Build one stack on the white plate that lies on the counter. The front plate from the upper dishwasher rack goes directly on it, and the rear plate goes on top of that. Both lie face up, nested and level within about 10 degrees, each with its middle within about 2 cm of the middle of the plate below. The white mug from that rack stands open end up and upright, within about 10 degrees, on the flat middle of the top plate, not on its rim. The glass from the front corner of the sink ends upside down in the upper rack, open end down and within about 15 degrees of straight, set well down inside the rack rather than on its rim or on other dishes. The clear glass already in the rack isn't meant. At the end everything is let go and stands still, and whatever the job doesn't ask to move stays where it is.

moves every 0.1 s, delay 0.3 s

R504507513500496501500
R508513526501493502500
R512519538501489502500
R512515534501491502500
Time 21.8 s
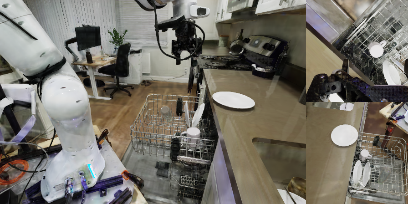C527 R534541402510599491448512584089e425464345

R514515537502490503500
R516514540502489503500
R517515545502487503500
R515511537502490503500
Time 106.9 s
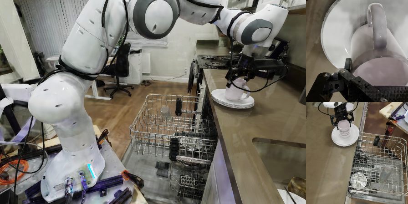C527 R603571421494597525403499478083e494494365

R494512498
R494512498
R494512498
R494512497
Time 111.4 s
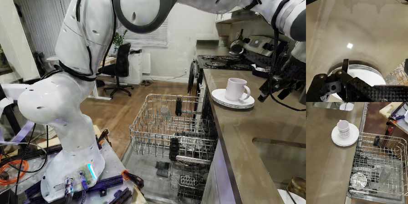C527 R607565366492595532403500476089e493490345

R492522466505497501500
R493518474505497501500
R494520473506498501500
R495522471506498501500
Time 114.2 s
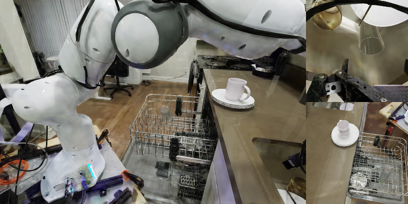C527 R604592323488592538404498473089e499504328

hold
hold
hold
hold
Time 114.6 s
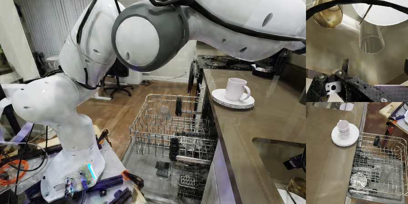C527 R604592323488591540404500472089e500505327

R497513507503495502500
R494527513506490503500
R495533516507488503500
R497541519508487503495
R498543520509486503495
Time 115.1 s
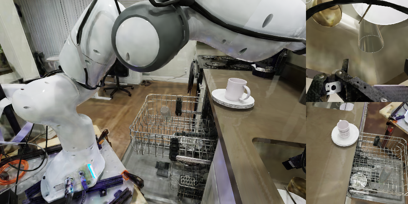C527 R602594324485590542405499468089e501507327

R499539517508487503500
R499539516507488502500
R499540515505489502500
R500531511503492501500
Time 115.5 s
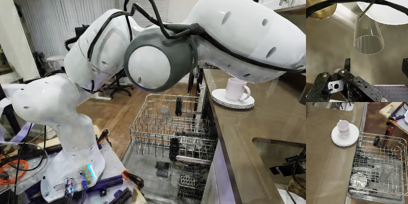C527 R599606330475584547411499455084e505516326

R498530511500495500500
R497528510498497500500
R498522507497498499500
R497521507497499499500
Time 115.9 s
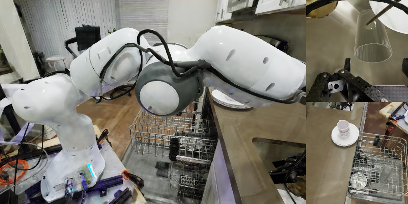C527 R598617335469580551415500448084e508526326

R496520507497499499500
R495519506497499499500
R496515505497499499500
R496514504497499499500
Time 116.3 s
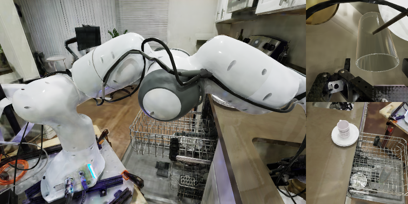C527 R597622337469580551415500447084e509528326

R497513504497499499500
R497513504497499499500
R496514504497499499500
R496514504497499499500
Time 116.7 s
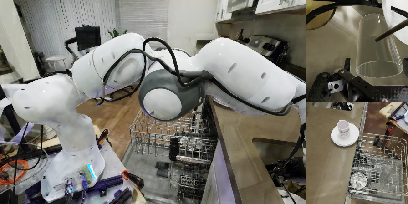C527 R596625339468580551415500447084e509528327

R496513504497499499500
R497510503497499499500
R498508502497499499500
R499506501497499498500
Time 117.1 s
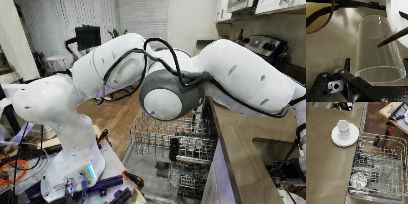C527 R595628340468580551415500447084e509528327

R499505501497500498500
R499505501497500499500
R498504501497499499500
R497502500497499499500
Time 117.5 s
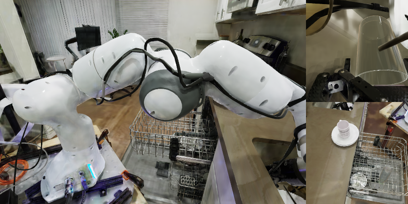C527 R596629340469580551415500447084e509528327

R498499500
R497497500
R498496499
R498497499
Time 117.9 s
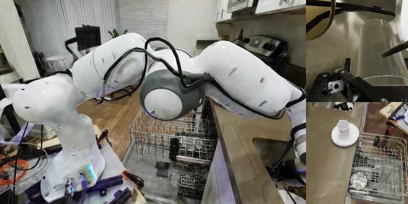C527 R596631341469581549416501447084e509527327

hold
hold
R500502499
R501502499
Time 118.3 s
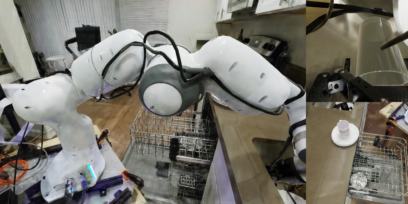C527 R595629341469582548416500446084e508525327

R501501499
R502501499
R502501499
R502501499
R502501499
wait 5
R502501500500500500460
R502501500500500500460
R501501501500500501460
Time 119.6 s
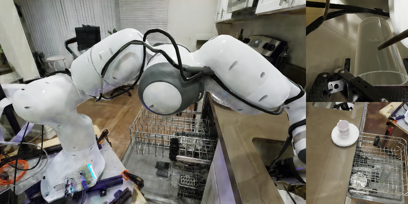C527 R595630340469582548416500446084e508525327

R500501501500500501460
R500501501500500501460
R499501501500500501460
R498501502
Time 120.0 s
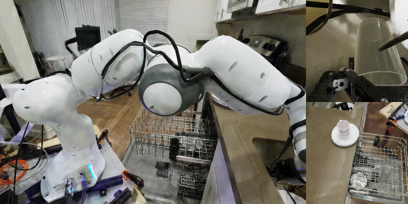C527 R595630340470582548415500447073e508526327

R498501502
R498501502
R498501502
R501481498498500499490
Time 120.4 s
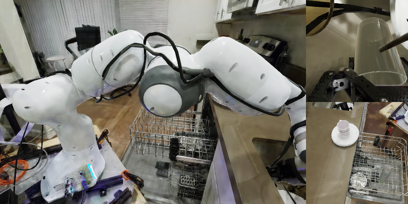C527 R595630340469582549415500447073e508526327

R503462494496500498490
R505444489494500496490
R506428486492500495490
R502422487489500494490
R497423488487500493490
R491431491483500492490
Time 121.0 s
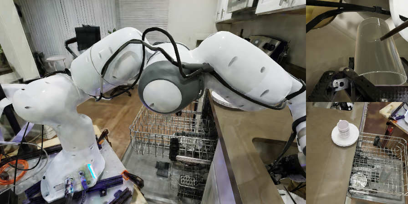C527 R599622338472584546415500447073e507521328

R488438493481501490490
R486444495478501488490
R484447495476501487490
R480451498475501486490
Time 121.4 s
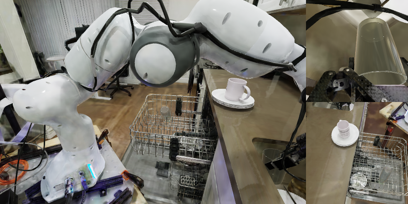C527 R602602335479592533415500447073e502508332

R477453500475501485490
R474458506476501485490
R471462510476502485490
R469469516476502484490
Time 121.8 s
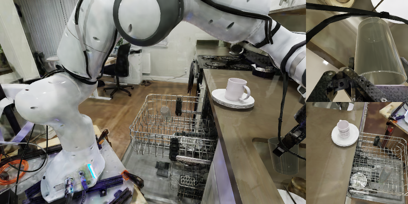C527 R603589336491599510415498448073e493492340

R468473520477501484490
R466479526477500484490
R464482530478500484490
R464485533478500484490
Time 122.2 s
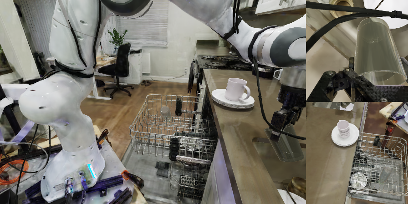C527 R600581341505599483413496450073e483481349

R464487535479500483490
R466487536479500483490
R467488536480500484490
R473489522486500489490
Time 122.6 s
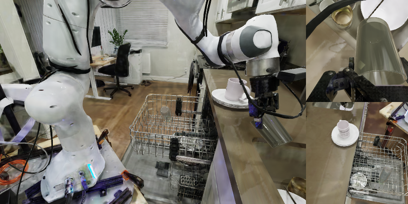C527 R594578352518589458412495452073e474475356

R474493517488500491490
R477495512488500491490
R478496510488500492490
R479501510491500494490
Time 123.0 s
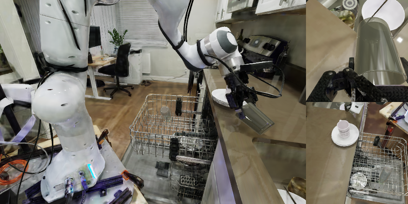C527 R589577363529577443412498452073e470474361

R482504509493500495490
R485505505495499497490
R487505502496499498490
R488505500496499498490
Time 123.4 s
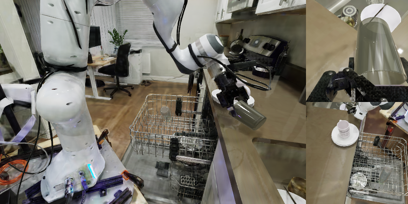C527 R585578368534568435412499453073e469474364

R489504500496500498490
R488503501496500498490
R488503503496499498490
R489501501497499499490
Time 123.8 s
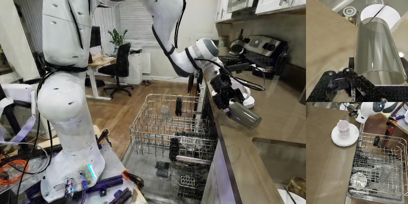C527 R584581369535565433412500453073e470475366

R490498499
R491496497
R492495496
R492495496
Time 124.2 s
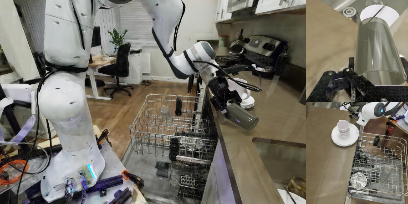C527 R583583371536563431412500453073e471476368

R492495496
R492495497
R492495497
R494495498
R496496498
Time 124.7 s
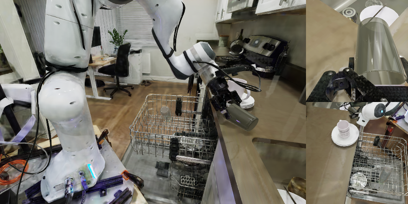C527 R583583370536563431412499453073e471475368

R498498499
hold
hold
R502502500
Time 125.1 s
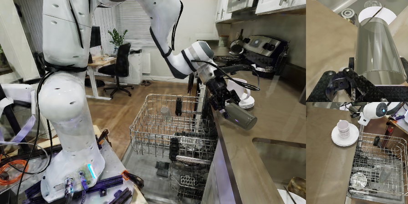C527 R581581370537562431412499453073e470474367

R502502501
R502502501
R502502501
R502502500
R502502500
R502502500
R502502501
R502502501
R502501501
R502501501
R502501501
R502500501
R503503501
R503506502
R503506501
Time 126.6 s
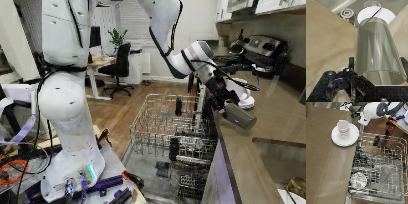C527 R581582370536562431412499453073e469474367

R502508501
R503509501
R503507501
R503508501
R503508501
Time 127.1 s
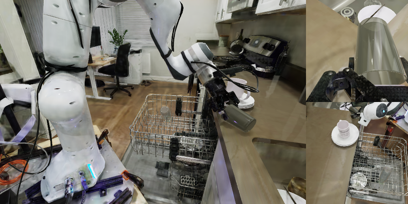C527 R581584370536562431412499453073e470475367

R502509501
R501512501
R500500500
R500500500500500500490
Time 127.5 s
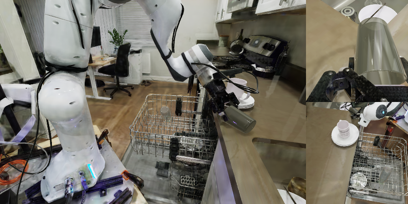C527 R581585370537562431412499452073e471475367

hold
hold
R500500500500500500516
R500500500500500500516
R500500500500500500516
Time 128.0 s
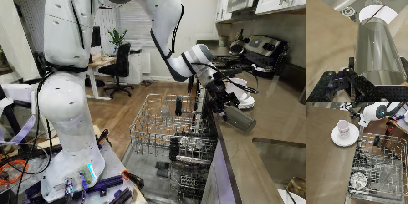C527 R582585370537562431412500452073e471475367

R500500500500500500510
hold
hold
hold
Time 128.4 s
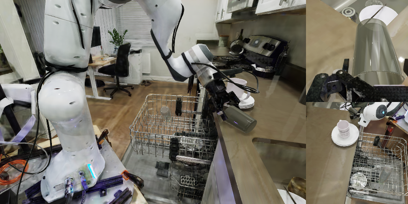C527 R582585370537562431412500452089e471475367

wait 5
R500501499507500504500
R502501499515500508500
R502500497521500512500
R503495495524500514500
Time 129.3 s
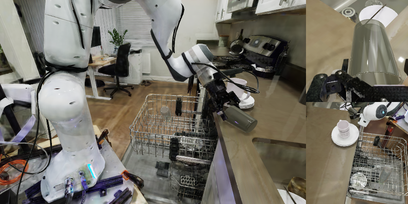C527 R582585370537562431412500452089e471475367

R503492494525499514500
R502493496525499514500
R501495498525498514500
R501497499525498514500
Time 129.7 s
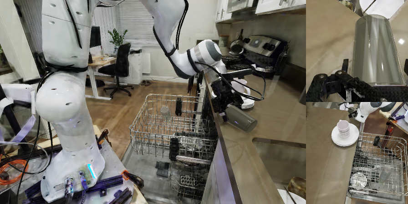C527 R583586369528580447411500454089e470474363

R502498501526497514500
R503499501526497514500
R504499502526497513500
R504500502526498514500
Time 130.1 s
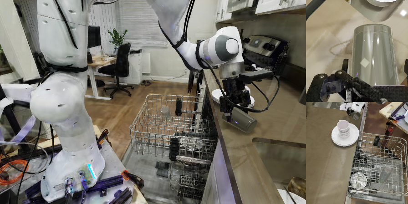C527 R584586367515594469411499454089e470473358

R504501503525498515500
R505502504526497515500
R506502505526497515500
R507501505527497515500
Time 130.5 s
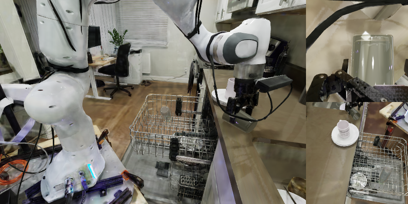C527 R584585365503600494411500455089e473474353

R508500505528497515500
R509499506528497514500
R509499506529497514500
R509498506529497513500
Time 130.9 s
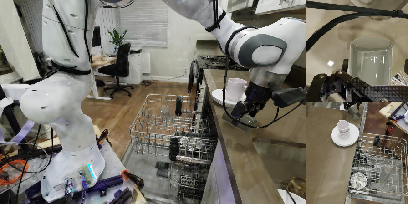C527 R584586363489598518411498455089e479478348

R508498505530497513500
R507497504530497513500
R506497504530497513500
R507497504530498512500
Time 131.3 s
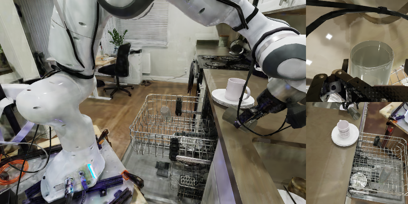C527 R585587363476588541411497455089e488486341

R507496503530498512500
R506496502531498512500
R507494502524498507500
R508494502516498503500
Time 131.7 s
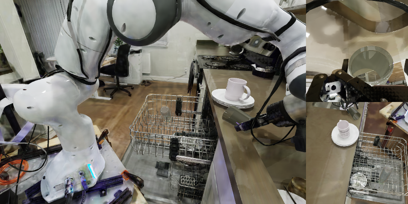C527 R584588362465571561411496454089e496498333

R508491504510498500500
R506486507507498499500
R504484507506498498500
R503486506506498499500
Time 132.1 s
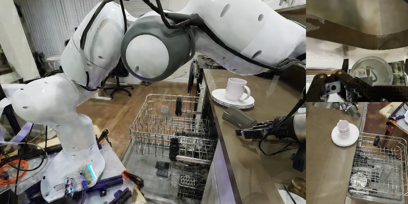C527 R585590361460558571411496454089e502508328

R502490503505499499500
R501496501504500500500
hold
R499502499
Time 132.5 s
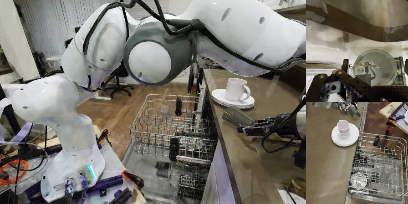C527 R586586363460556573412498452089e502510327

hold
hold
hold
hold
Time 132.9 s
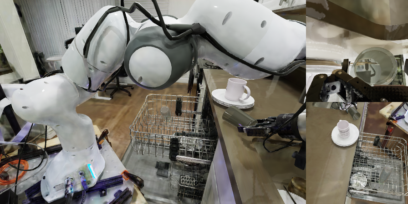C527 R586587362460554574412500453089e503511327

hold
hold
hold
R499500500499500500460
